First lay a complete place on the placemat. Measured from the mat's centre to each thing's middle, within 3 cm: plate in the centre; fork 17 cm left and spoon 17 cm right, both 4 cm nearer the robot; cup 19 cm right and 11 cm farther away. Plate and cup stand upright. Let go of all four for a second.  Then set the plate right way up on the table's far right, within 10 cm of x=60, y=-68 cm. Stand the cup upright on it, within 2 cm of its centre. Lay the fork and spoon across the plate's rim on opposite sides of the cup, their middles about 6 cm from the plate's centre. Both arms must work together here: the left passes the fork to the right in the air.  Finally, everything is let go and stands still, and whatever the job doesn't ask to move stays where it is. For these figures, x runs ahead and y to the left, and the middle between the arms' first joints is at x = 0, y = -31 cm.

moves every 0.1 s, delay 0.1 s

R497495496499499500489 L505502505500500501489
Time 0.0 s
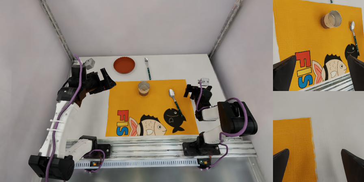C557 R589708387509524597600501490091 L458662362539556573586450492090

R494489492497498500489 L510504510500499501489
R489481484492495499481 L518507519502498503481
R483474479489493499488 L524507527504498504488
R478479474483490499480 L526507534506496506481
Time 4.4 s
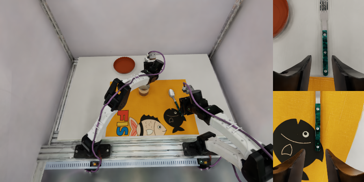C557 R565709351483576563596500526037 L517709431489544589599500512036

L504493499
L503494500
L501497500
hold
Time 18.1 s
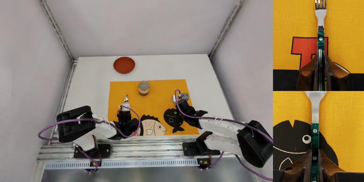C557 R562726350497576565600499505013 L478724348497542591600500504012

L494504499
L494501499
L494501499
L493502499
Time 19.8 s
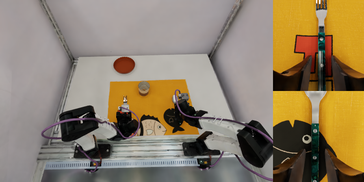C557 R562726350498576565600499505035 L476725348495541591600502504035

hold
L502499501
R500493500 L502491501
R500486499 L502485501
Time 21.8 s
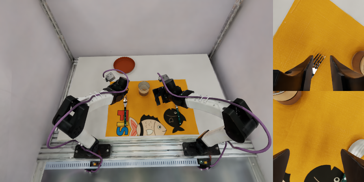C557 R533708372472571564591500540090 L468709385483567573581468548030

R452488529506479504500 L503507535488491479500
R454488526505479503500 L503507536487491479500
R459488522505482503500 L503506535487490478500
R463489519504485503500 L503506535487490478500
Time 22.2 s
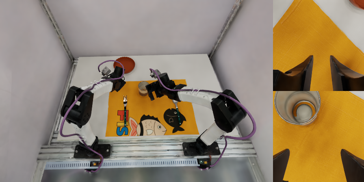C557 R522707381462569562585500553090 L466710398487576564567460562030

R473492511503488502500 L503506534487490478500
R481495505502491502500 L503506533487490479500
R487496501502492502500 L502506533487489479500
R489497501501493502500 L502505531487489479500
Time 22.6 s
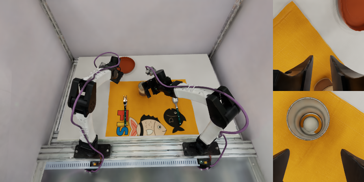C557 R517705384458568560582499558090 L464710412492583556550455574030

R489497501501494502500 L503506518489493483500
R489497501501494502500 L503505515490494484500
R491497502502495501500 L504505512490495485500
R492497502502496501500 L504503517492495486500
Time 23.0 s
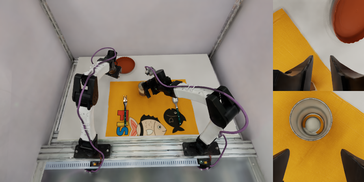C557 R516705384455567559580500560090 L463711421498587548536455582030

R495498501 L502503515493495487500
R497498501 L501504509493496489500
L502503507493497490500
L503502507494498491500
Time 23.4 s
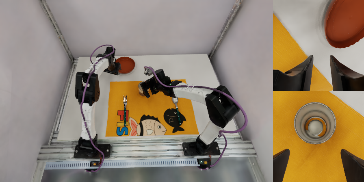C557 R514704385453566559578500563090 L462711427503590545527456586030

L503503504495499492500
L502504503496499493500
L502504503497500494500
L502502507498500494500
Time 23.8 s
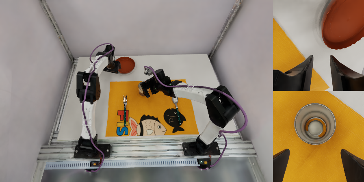C557 R514704385453566559578500563090 L462711429504591542523458588030

L502502507498501494500
L502502504498501495500
L502503500498501495500
L502503499498501496500
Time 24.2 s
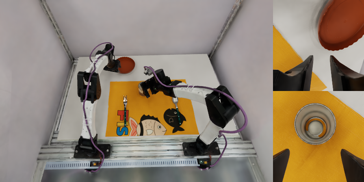C557 R514704385453566559578500563090 L462711431505591542521458588030

L503502499499501496500
L503502500499501496500
L502502500499501496500
L501502500499501497500
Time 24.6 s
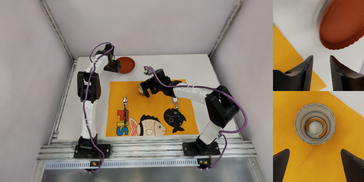C557 R514704385453566559578500563090 L462711431507591541521459589030

hold
hold
L502498501
L501498501
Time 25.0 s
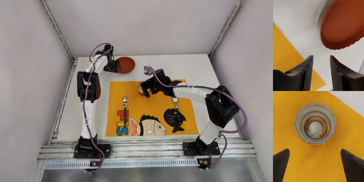C557 R514704385453566559578500563090 L462712431509591540520459589030

hold
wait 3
R499506502 L500506503
R497512504 L501512506
R494520508 L501517509
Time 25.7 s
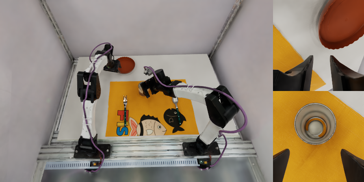C557 R514705385453566558578500563090 L462712431509591540520459589030

R491523511 L502520510
R488520515 L502517512
R486514519 L502513514503500500500
R484506521503500503500 L502510515504500500500
